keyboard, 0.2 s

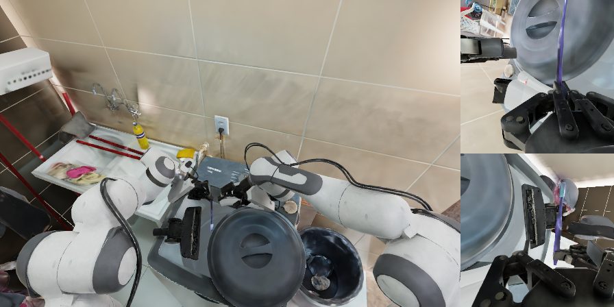R -41 817 506, -72 68 -13, -68 -73 -6, 87. L -114 856 556, 67 73 -14, -74 66 -10, 7. Camera 1034, -2 71 70, 100 3 0

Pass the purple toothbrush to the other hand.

R> d1 r1 L> a1 x7
